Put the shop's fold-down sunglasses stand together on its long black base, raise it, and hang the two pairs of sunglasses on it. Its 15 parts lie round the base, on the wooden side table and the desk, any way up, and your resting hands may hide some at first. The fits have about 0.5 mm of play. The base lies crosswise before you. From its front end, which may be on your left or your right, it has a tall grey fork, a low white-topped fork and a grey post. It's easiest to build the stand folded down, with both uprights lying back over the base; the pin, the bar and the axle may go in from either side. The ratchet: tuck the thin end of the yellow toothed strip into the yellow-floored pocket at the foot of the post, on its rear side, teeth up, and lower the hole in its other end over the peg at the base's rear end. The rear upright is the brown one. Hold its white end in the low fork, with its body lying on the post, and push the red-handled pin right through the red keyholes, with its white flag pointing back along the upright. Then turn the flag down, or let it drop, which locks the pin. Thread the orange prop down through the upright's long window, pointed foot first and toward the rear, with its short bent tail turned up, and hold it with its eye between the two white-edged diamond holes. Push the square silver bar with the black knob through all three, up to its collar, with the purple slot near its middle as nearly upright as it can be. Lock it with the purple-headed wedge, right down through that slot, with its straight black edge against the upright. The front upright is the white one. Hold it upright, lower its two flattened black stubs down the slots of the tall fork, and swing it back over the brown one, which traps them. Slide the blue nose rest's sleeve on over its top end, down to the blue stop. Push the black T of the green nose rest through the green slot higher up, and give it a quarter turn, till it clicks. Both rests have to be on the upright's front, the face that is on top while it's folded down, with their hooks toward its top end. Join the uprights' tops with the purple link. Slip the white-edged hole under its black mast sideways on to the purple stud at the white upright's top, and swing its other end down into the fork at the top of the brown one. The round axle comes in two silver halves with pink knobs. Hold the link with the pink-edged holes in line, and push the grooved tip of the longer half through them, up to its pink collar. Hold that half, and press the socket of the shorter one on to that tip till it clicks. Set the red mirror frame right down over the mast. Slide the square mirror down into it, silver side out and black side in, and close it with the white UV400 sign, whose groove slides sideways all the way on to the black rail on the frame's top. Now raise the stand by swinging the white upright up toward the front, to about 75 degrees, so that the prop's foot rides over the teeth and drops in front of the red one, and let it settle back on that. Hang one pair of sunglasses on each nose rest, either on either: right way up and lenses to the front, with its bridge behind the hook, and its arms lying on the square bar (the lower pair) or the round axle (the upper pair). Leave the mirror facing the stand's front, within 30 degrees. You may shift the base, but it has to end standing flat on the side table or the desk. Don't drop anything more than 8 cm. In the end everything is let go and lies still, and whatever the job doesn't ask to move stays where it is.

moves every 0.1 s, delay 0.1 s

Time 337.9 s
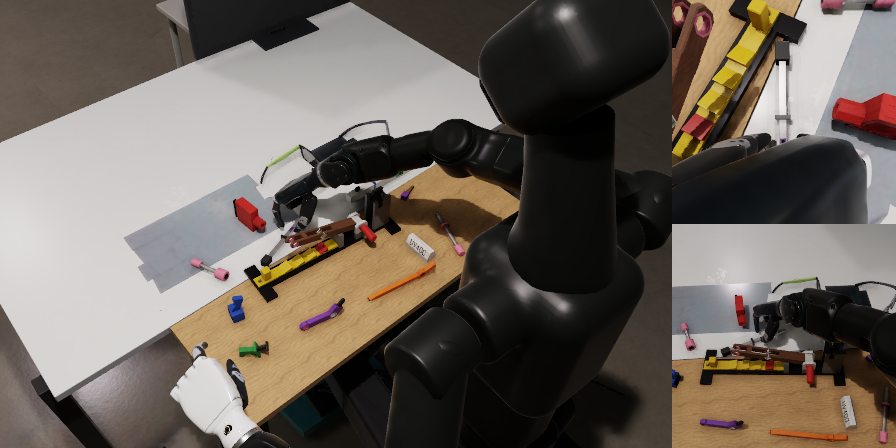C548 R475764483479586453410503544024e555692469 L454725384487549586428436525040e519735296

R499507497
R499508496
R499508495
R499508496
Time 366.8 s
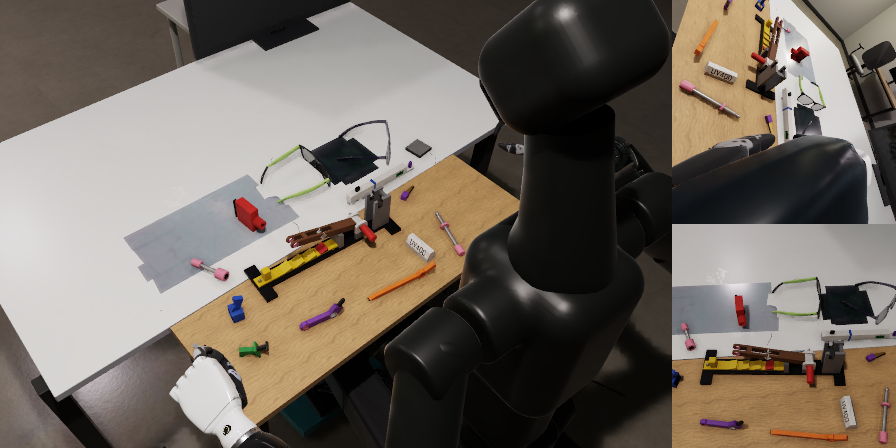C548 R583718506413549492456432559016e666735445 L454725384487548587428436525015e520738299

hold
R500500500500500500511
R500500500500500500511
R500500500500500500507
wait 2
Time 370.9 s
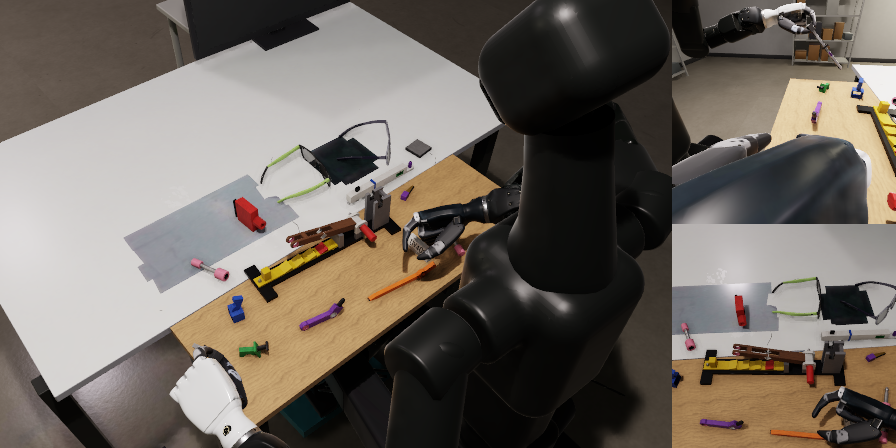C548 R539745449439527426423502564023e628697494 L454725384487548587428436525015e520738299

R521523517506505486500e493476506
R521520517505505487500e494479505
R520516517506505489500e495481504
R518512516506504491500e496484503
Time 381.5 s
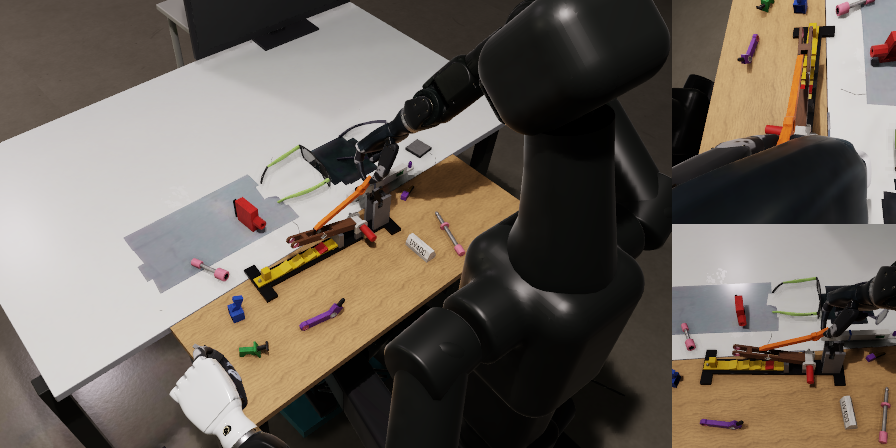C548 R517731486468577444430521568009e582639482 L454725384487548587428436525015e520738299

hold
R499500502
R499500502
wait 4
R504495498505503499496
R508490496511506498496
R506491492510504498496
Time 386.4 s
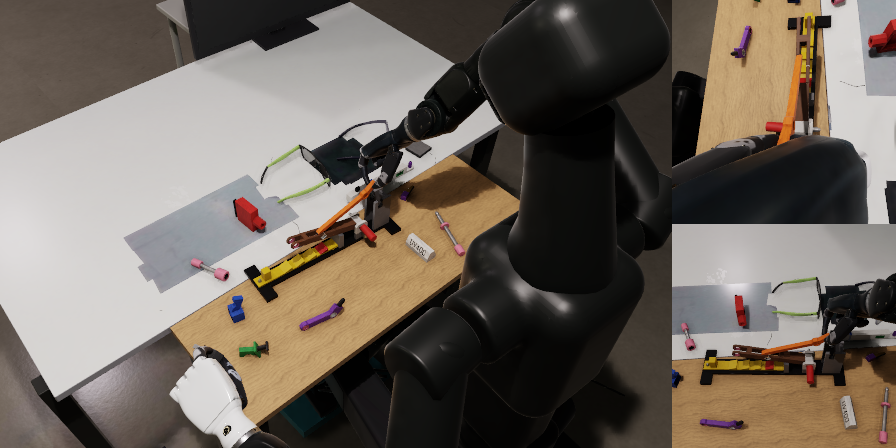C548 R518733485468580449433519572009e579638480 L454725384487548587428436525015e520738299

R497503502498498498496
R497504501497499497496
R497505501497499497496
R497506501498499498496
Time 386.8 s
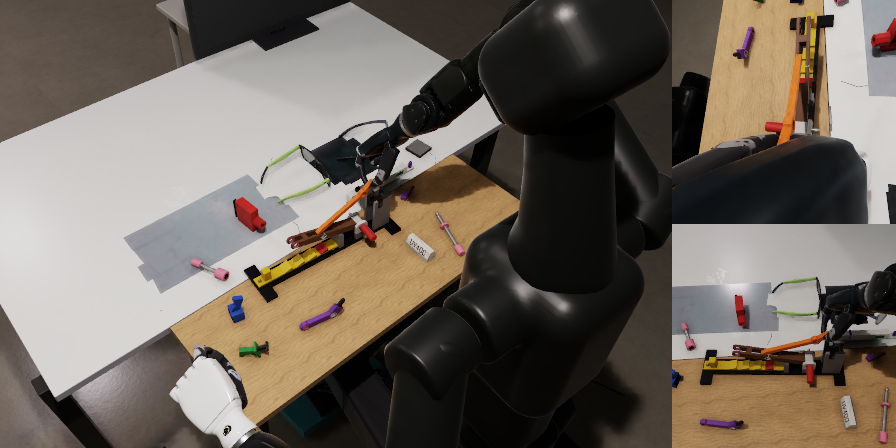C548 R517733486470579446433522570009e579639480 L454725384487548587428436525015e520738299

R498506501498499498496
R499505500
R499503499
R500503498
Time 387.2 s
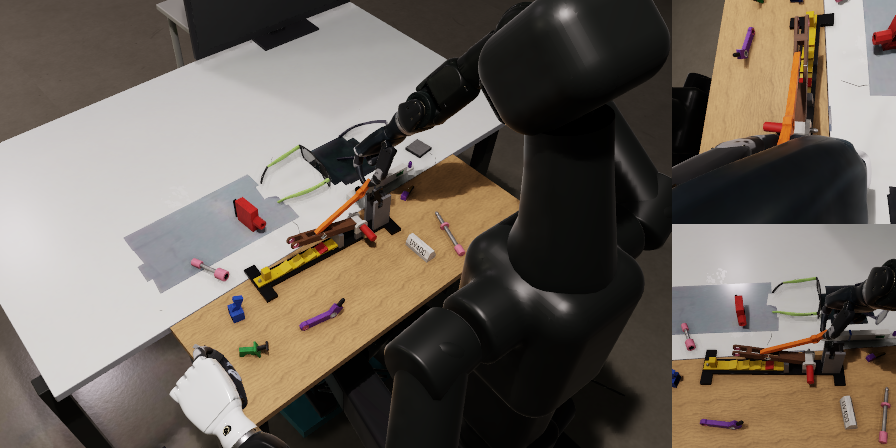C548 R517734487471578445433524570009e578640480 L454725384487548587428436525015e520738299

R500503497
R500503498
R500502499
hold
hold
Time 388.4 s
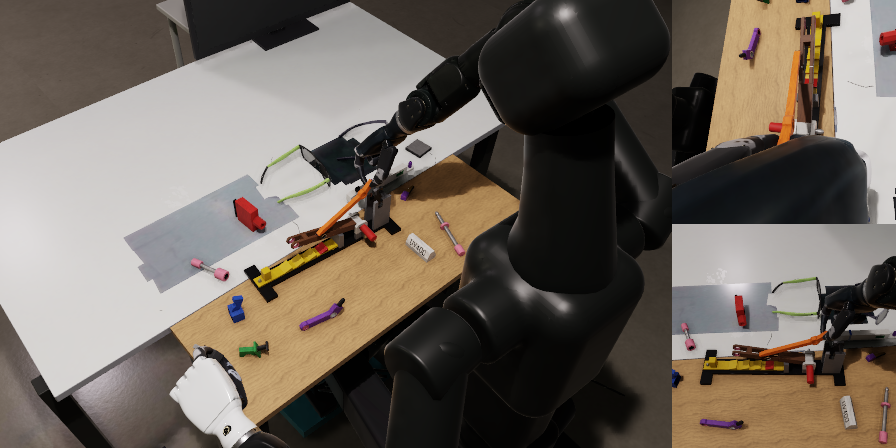C548 R517732486473578444432526569009e578639480 L454725384487548587428436525015e520738299

R497498504
R498497504
R498496504
R498496504
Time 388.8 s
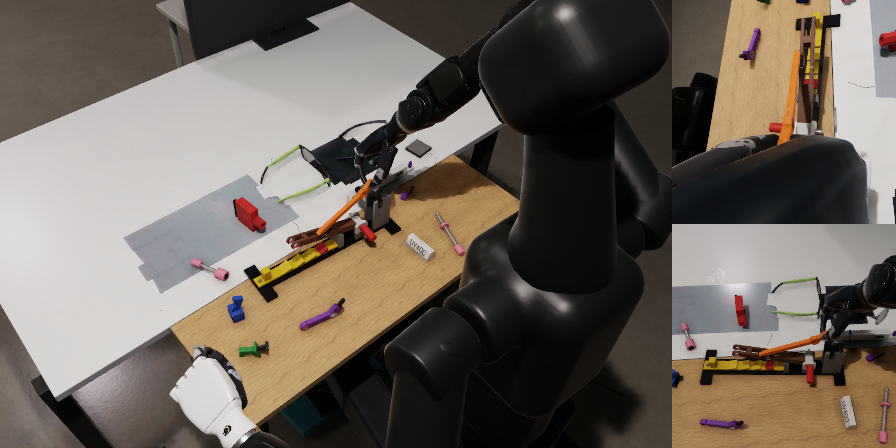C548 R517732486473578444432526569009e578639480 L454725384487548587428436525015e520738299

R498496504
R499497503
R499498502
R499498502
R499498502
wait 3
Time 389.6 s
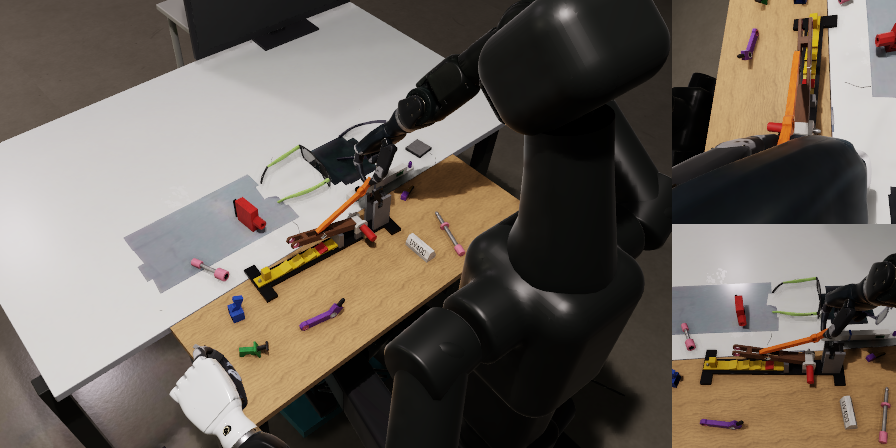C548 R517732486473578444432525569009e579638479 L454725384487548587428436525015e520738299

hold
R503497500505501502496
R506493500511502504496
R507491497512501504496
R506491495512501504496
R504497495508500503496
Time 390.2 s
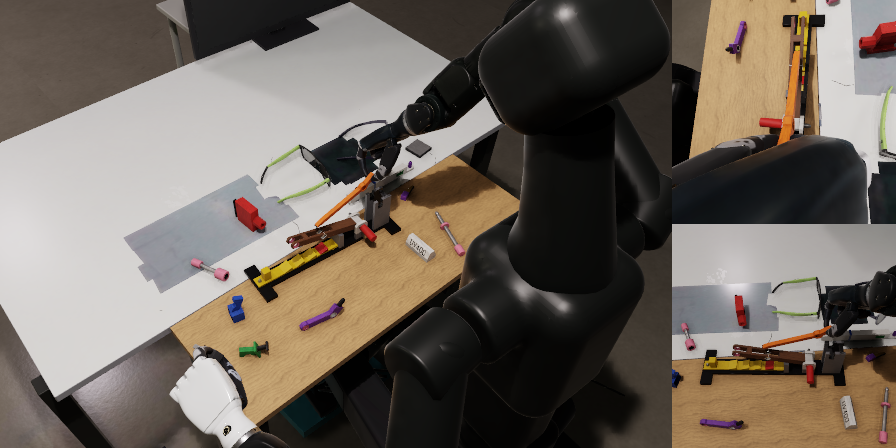C548 R518729488465585459433508574009e579635478 L454725384487548587428436525015e520738299

R503503495505500501496
R502504497
R502504497
R501503498
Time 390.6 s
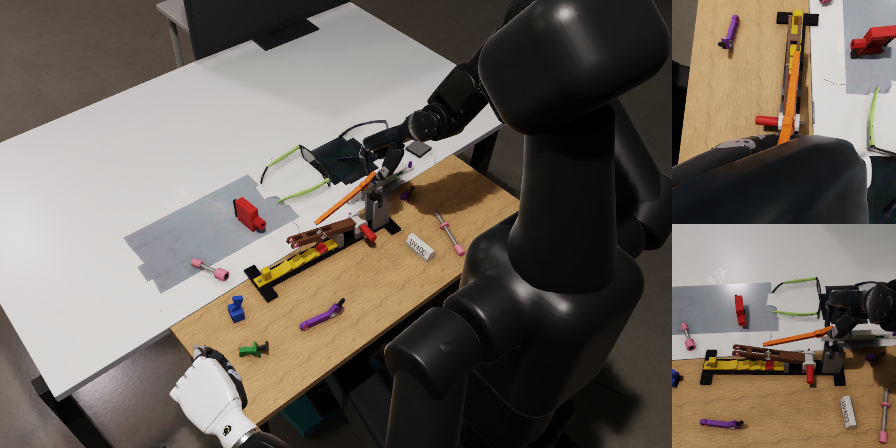C548 R519729487464586463433503574009e579634477 L454725384487548587428436525015e520738299

R501502499
R501502499
R501502499
R500502499
R500502499
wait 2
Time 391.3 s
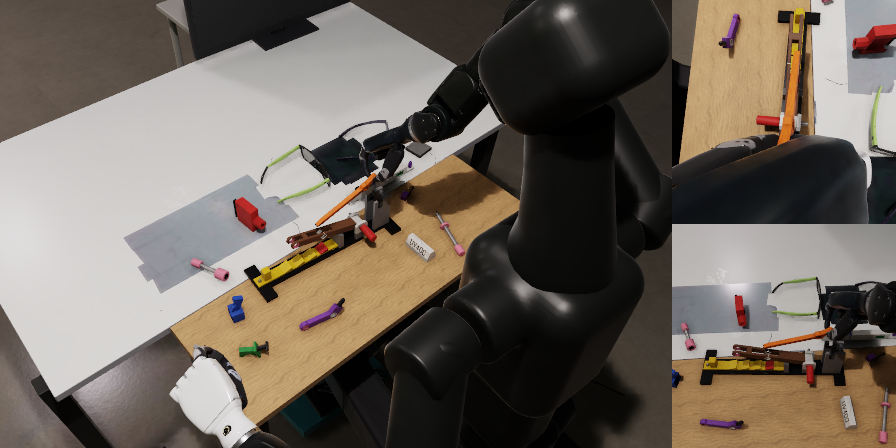C548 R519729487464586463433504574009e578634477 L454725384487548587428436525015e520738299

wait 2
R499502498497501498496
R499504497494502497496
R498505498495502498496
R497505499497501499496
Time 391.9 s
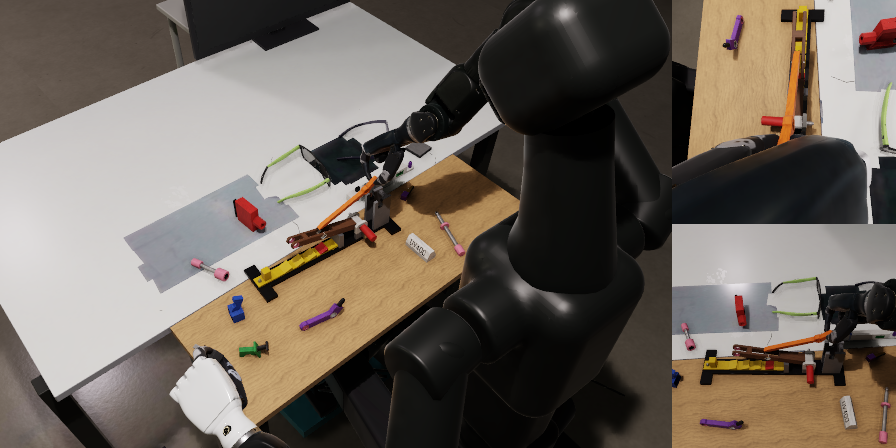C548 R519731486466585460435510575009e578635477 L454725384487548587428436525015e520738299

R498504499
R497503499
R498503500
R498504499
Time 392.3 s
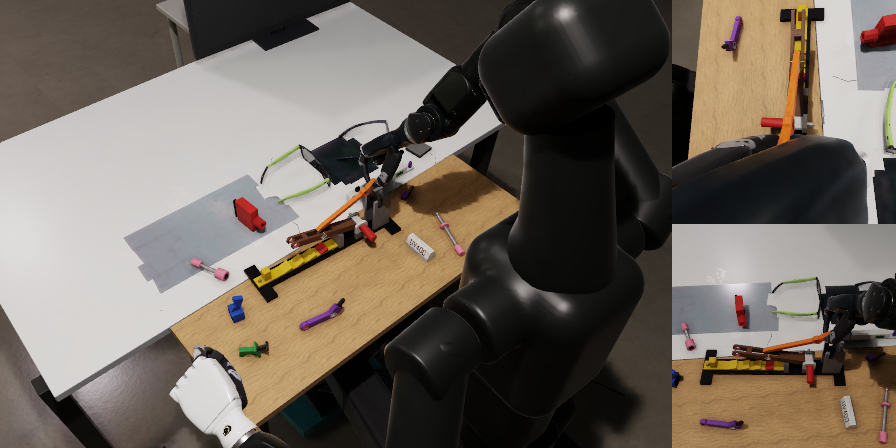C548 R519732486467585459435511575009e577636477 L454725384487548587428436525015e520738299

R500502498
R501500497
R501499497
R501499496
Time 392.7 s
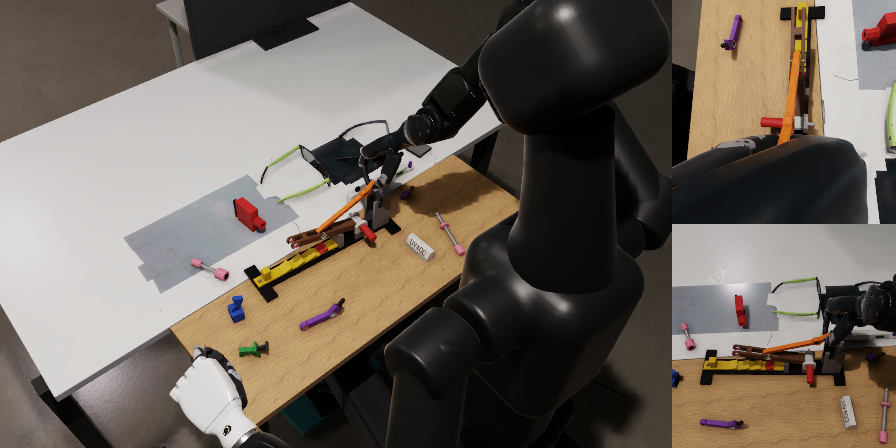C548 R519733485467585459435511575009e577637478 L454725384487548587428436525015e520738299

R500501498
R499502500498499498496
R497502502497498497496
R497502502497498497496
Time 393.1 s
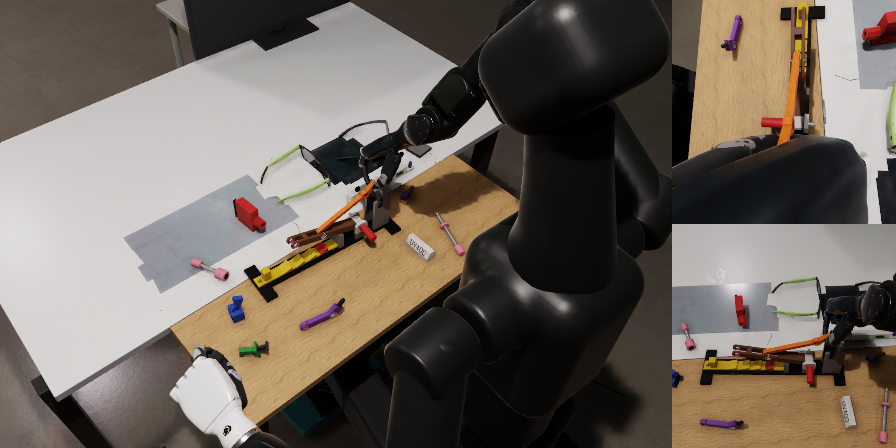C548 R518733486468584457435514575009e577637478 L454725384487548587428436525015e520738299

R497502502497499498496
R498502503497499498496
R498502502497498498496
R497503502497498498496
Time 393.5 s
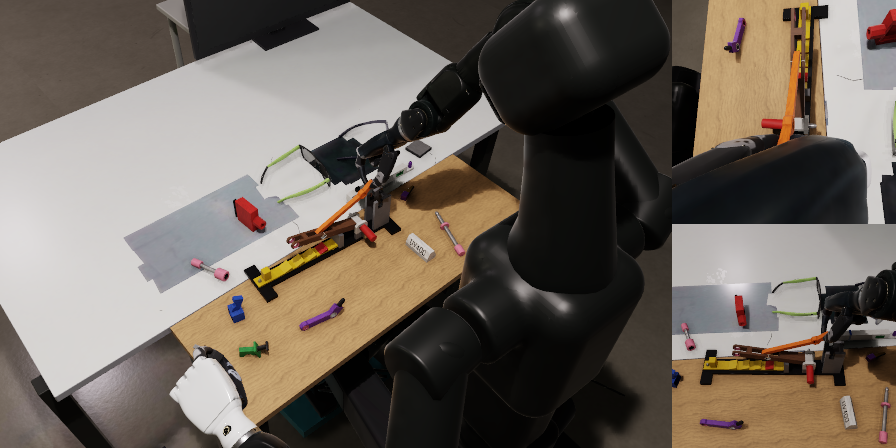C548 R517734487471583452435519573009e576638478 L454725384487548587428436525015e520738299

R497503502497499498496
R497504501498499498496
R498502500
hold
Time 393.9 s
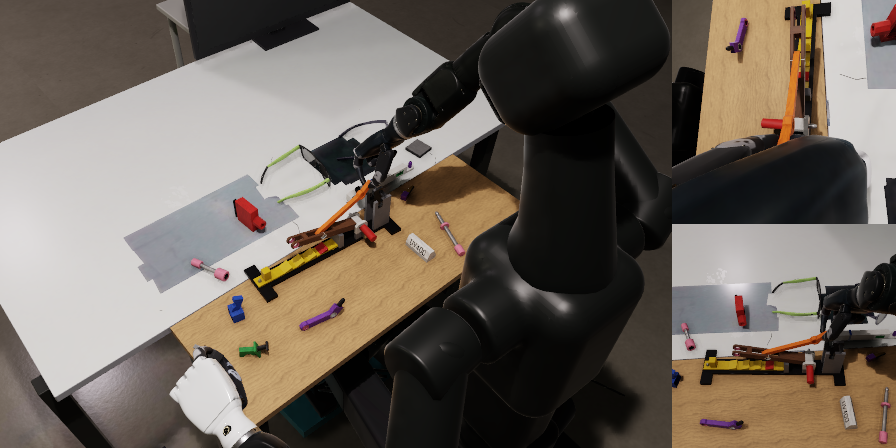C548 R517735487473583450435522572009e575639478 L454725384487548587428436525015e520738299

hold
hold
R497504497
R494507495501500500496
R492509493
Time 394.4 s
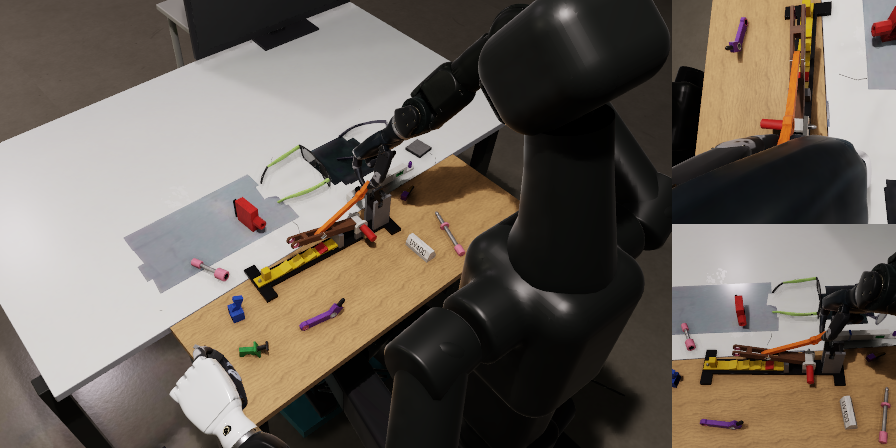C548 R516736487474583451434522572009e574640478 L454725384487548587428436525015e520738299

R492509492501500499496
R489509490
R486509488
R483509487
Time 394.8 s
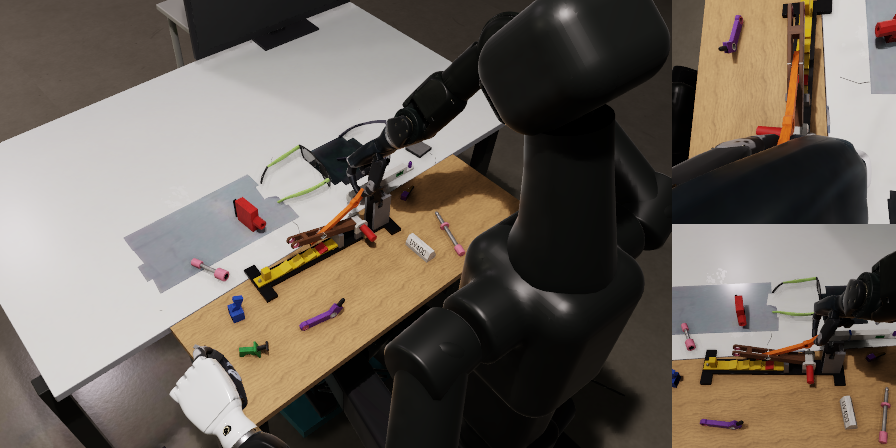C548 R512739483474584452435522572009e569643476 L454725384487548587428436525015e520738299

R483510487
R482510486
R482510486e479508485
R484510487e480507485
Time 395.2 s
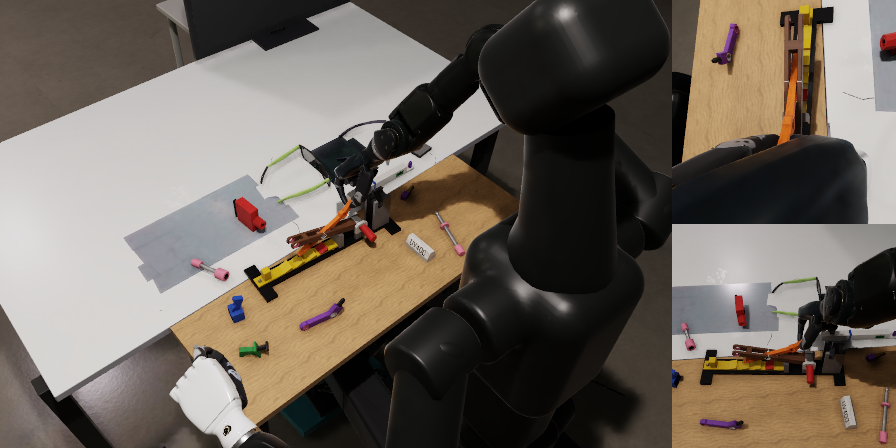C548 R505744478474584451435523573009e563647472 L454725384487548587428436525015e520738299

R485508488500500499496
R489505491497501498496
R493503495495502497496
R496502497501499502496
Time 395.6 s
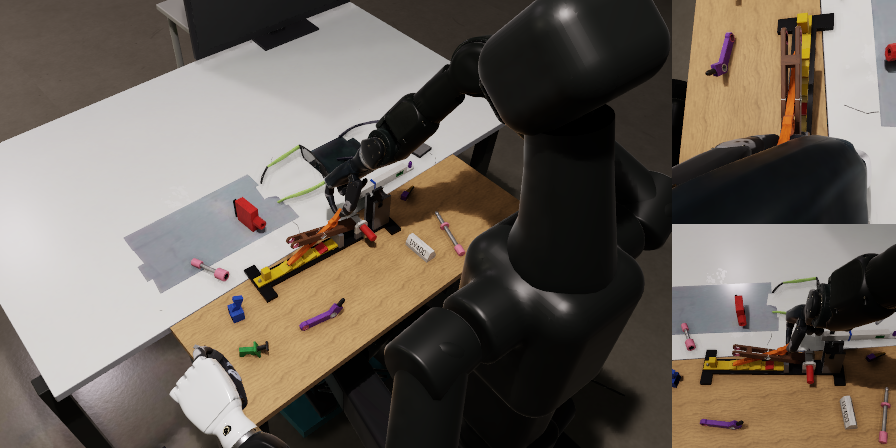C548 R502745476476583449437526573009e559648469 L454725384487548587428436525015e520738299

R496502496508495506496
R497503495505497504496
R496504493
R495505493495501498496
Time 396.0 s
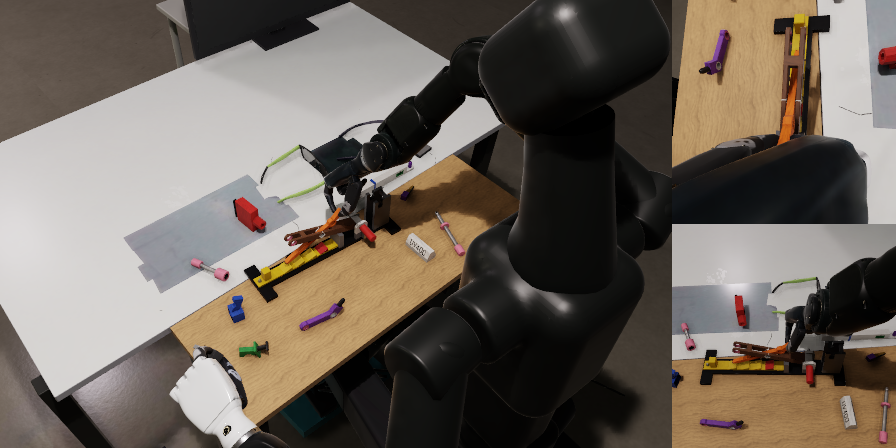C548 R502745476473585455434519573009e559648469 L454725384487548587428436525015e520738299

R495506492491503495496
R494505492496501498496e492505493
R493506491501497503496e492503492
R493507489506494506496
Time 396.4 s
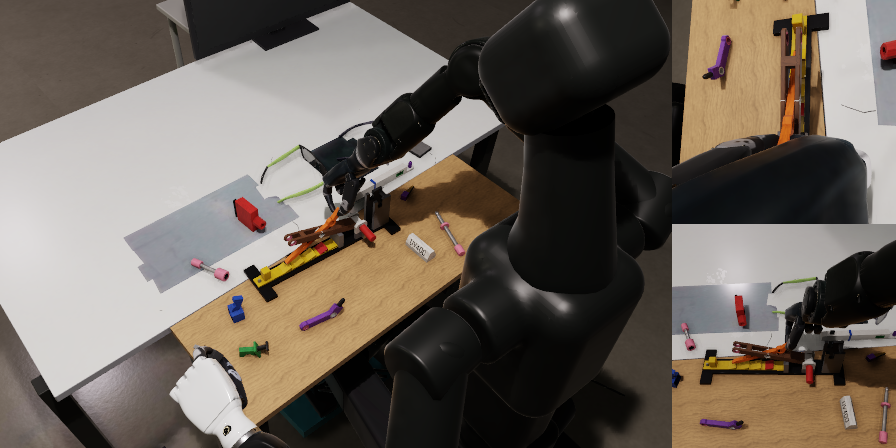C548 R501745477474584452436523574009e557648468 L454725384487548587428436525015e520738299

R495507489508494507496
R496507489500498501496
R497508489491502495496
R496509488490503493496
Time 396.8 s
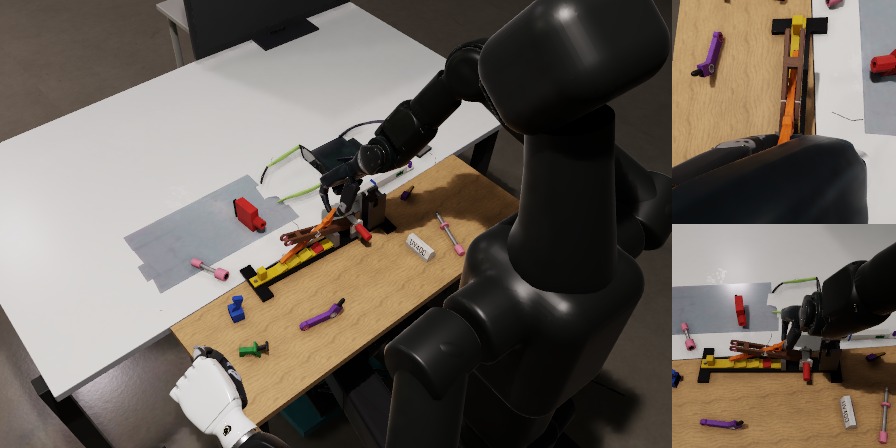C548 R499745477473585454436520574009e556648466 L454725384487548587428436525015e520738299

R494509488491503495496
R493510486497499499496
R492512484502496503496
R493511483502495504496
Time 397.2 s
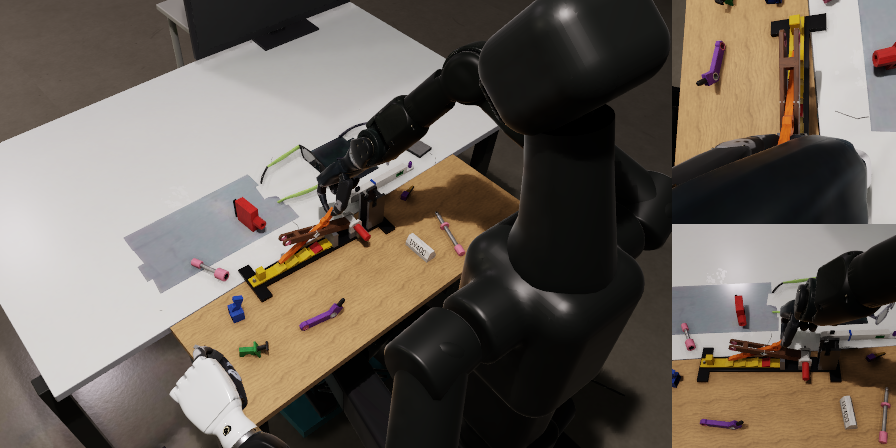C548 R497745477473585454438521575009e555649465 L454725384487548587428436525015e520738299

R497511483499496501496
R499511484497497500496
R499511484497497500496
R499510484496497500496
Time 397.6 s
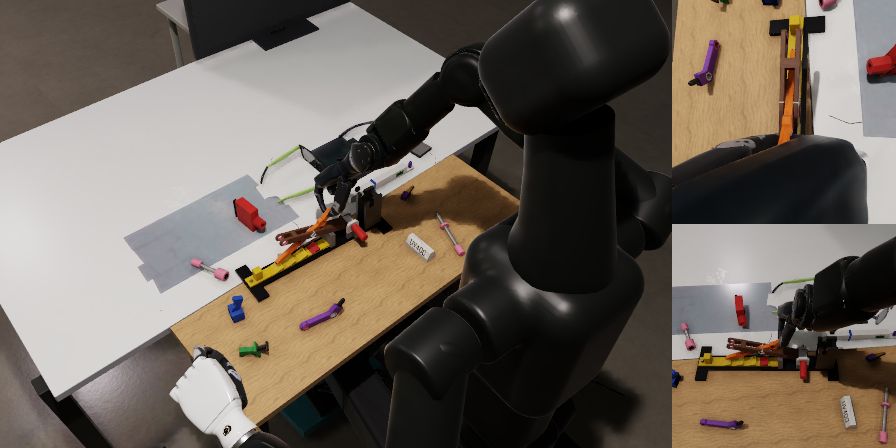C548 R496745477472585456436518575009e555649465 L454725384487548587428436525015e520738299

R499511484496497499496
R499510484496498499496
R499511484497498500496
R499511484497498500496
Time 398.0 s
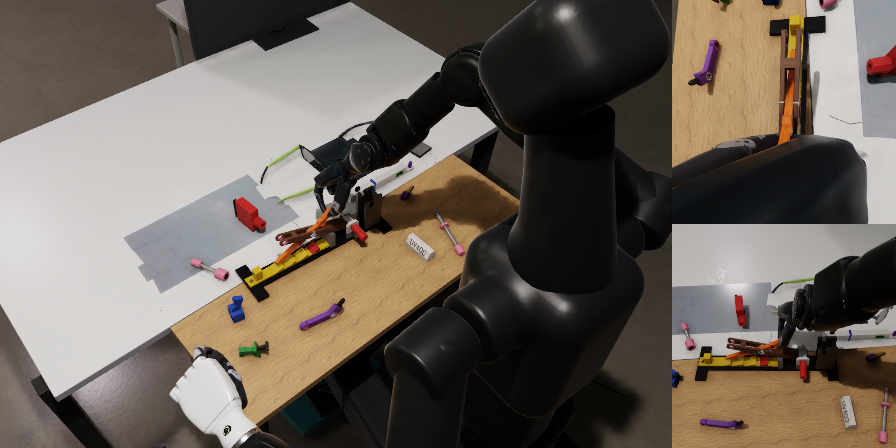C548 R496745477472585456436518575009e555649465 L454725384487548587428436525015e520738299

R499511484496497499496
R499511484496497499496
R499511484496498500496
R499511484497498500496
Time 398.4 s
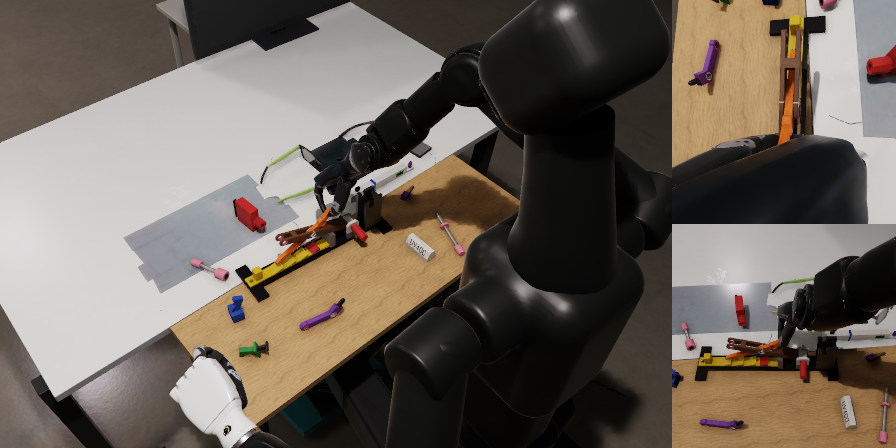C548 R496745477472585456436518575009e555649465 L454725384487548587428436525015e520738299

R499511484497497499496
R499511484496497499496
R499510484496498500496
R499510484497498500496
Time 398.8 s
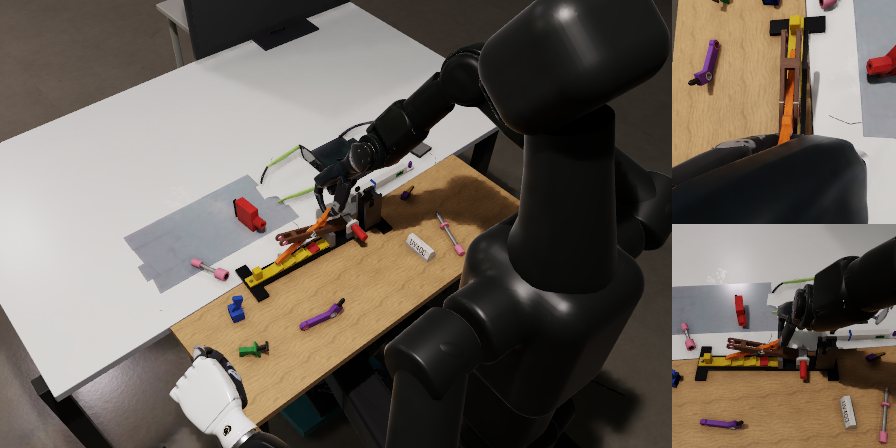C548 R496745477472585456436518575009e555649465 L454725384487548587428436525015e520738299

R499511484497498500496
R499511484496497499496
R499511484496497499496
R499510484496498499496
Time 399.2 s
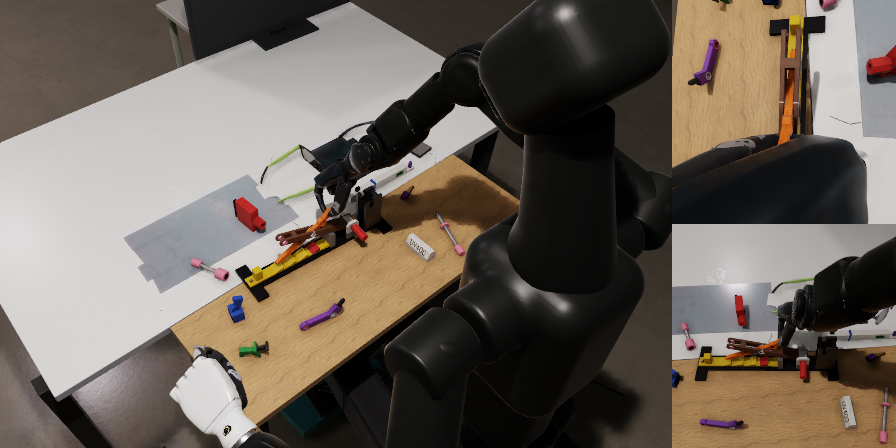C548 R496745477472585456436518575009e555649465 L454725384487548587428436525015e520738299

R499511484496498500496
R499510484497498500496
R500508488497499500496
R501507492497499499496
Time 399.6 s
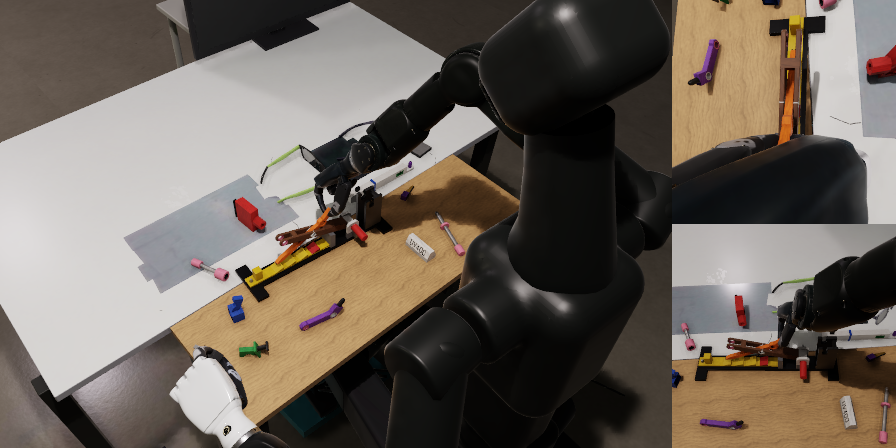C548 R496745477472585456436518575009e555649465 L454725384487548587428436525015e520738299

R501505495497500499496
R502504497
R502502500498501500496
R503501502
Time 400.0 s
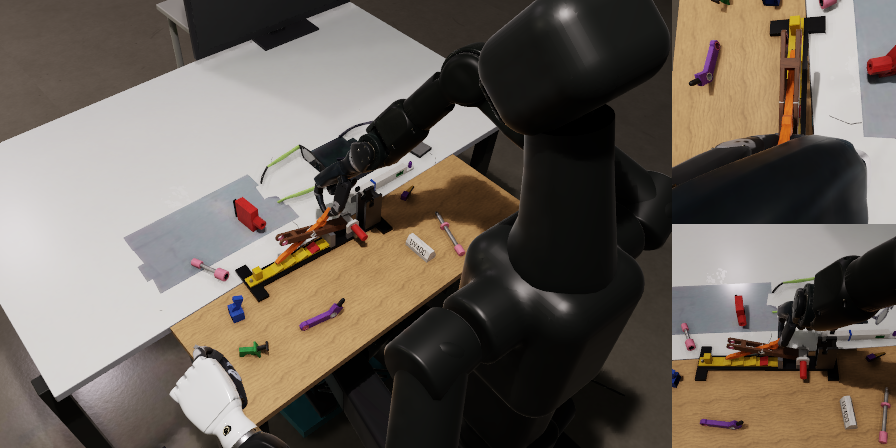C548 R496745477472585455436519575009e555650465 L454725384487548587428436525015e520738299

R502502501495503497496
R500503499492505494496
R498503499498502498496
R497502498504498503496
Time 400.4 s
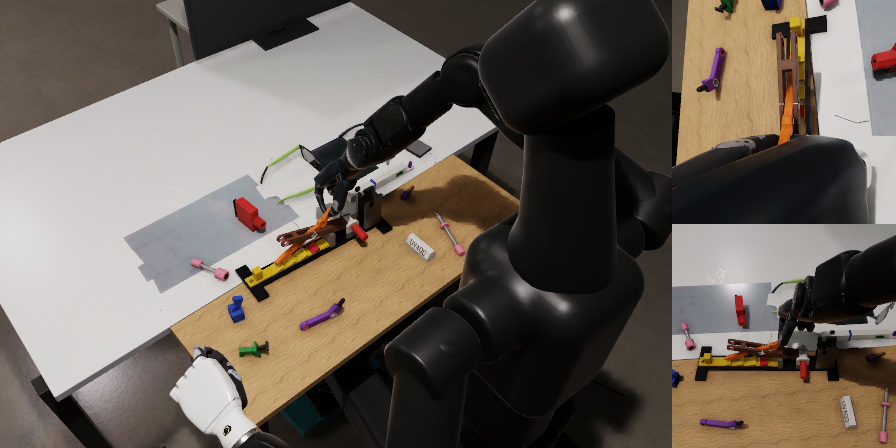C548 R496745476473583451440525576009e555650465 L454725384487548587428436525015e520738299

R499503496507496505496
R499503496509495506496
R499504496504497503496
R498506494498499500496
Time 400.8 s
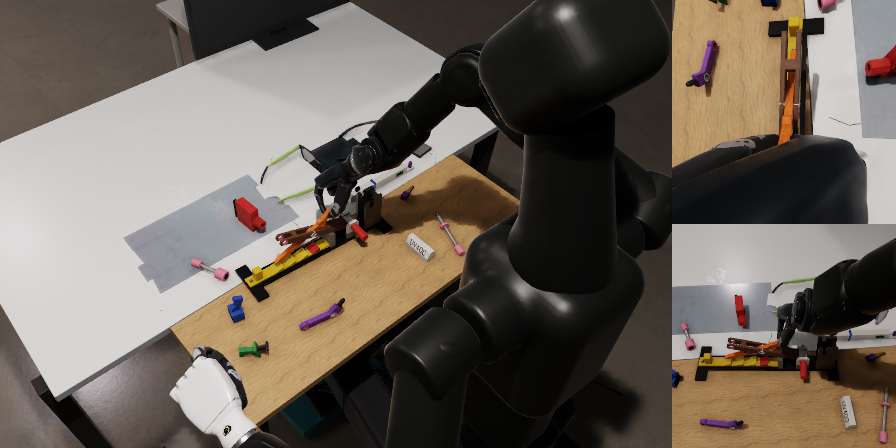C548 R496745476470585457436515575009e554650465 L454725384487548587428436525015e520738299

R496506495494502496496
R496506496491504494496
R496507495494503496496
R497505496497501499496
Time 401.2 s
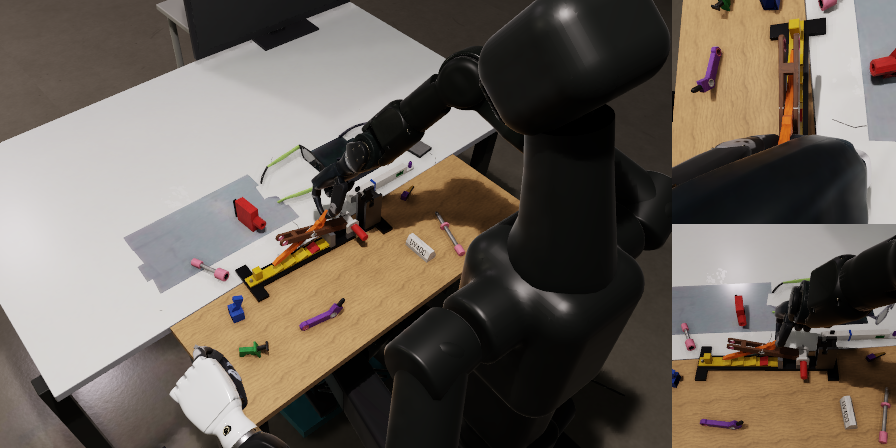C548 R495746475473583452439524576009e553651464 L454725384487548587428436525015e520738299

R498502497503498503496
R499502497508496505496
R498502497507496505496
R498501496505496503496
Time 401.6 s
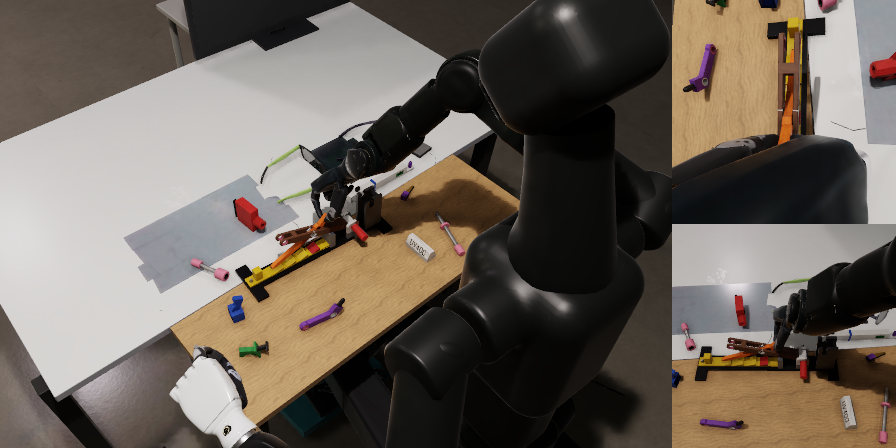C548 R494747474471585457436516575009e553652464 L454725384487548587428436525015e520738299

R497500497498500499496
R497500497492504495496
R495500500492505495496
R495501500493505496496
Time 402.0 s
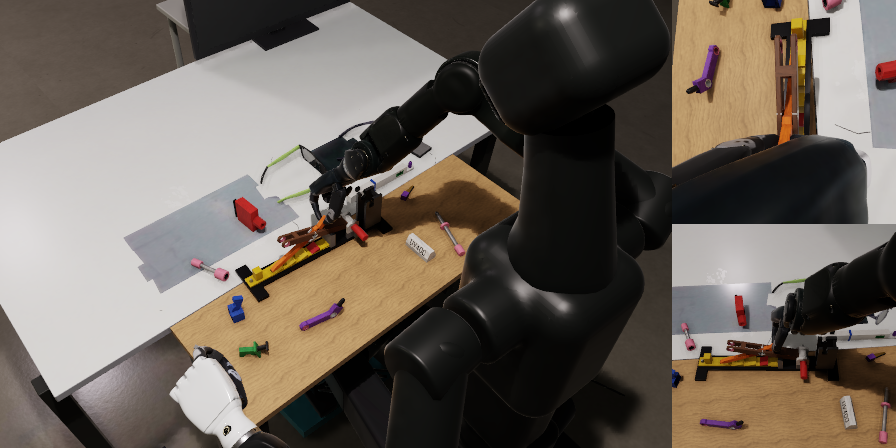C548 R494747474474584452439524575009e552653463 L454725384487548587428436525015e520738299

R496502497499500500496
R495502495506496505496
R494503494505497505496
R493504492
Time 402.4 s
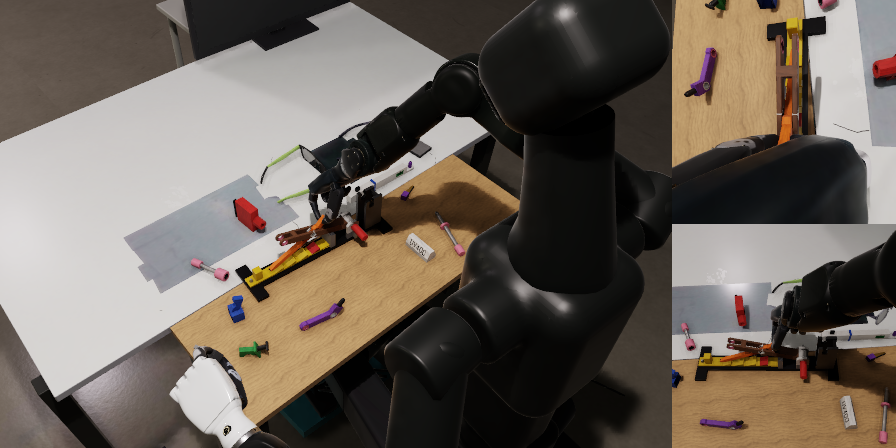C548 R493748474473585455438521576009e552653463 L454725384487548587428436525015e520738299

R493503492
R494502493
R495502494
R496502494
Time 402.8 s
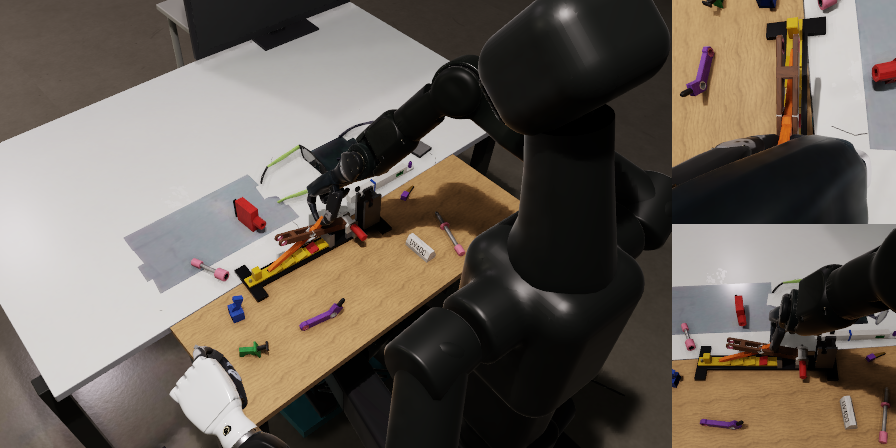C548 R493748474473585455438520576009e551654462 L454725384487548587428436525015e520738299

R496502494
R496502494
R496501495
R497501495
R497501495
R497501495
R497500496
R497500496
R498500496
R498500496
R498500496
R498500496
R498500497
R498500497
hold
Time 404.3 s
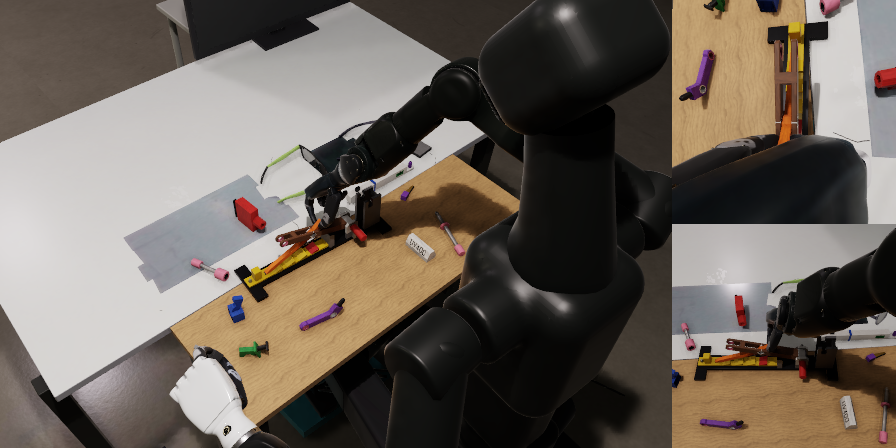C548 R490749471471584453436520574009e551654462 L454725384487548587428436525015e520738299

R504499507
R504499507
R502499505
R502499504
R502500503
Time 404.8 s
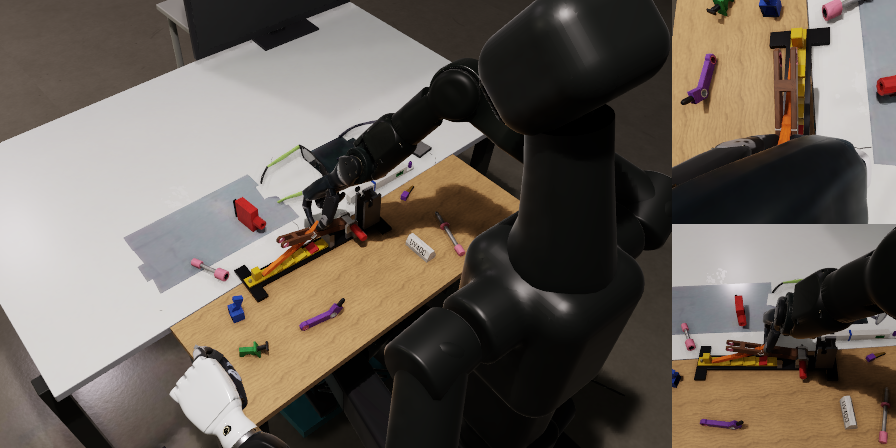C548 R490749471471584454437520575009e550655462 L454725384487548587428436525015e520738299

R501500502
hold
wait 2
R501498502501499499496
R503496503501497498496
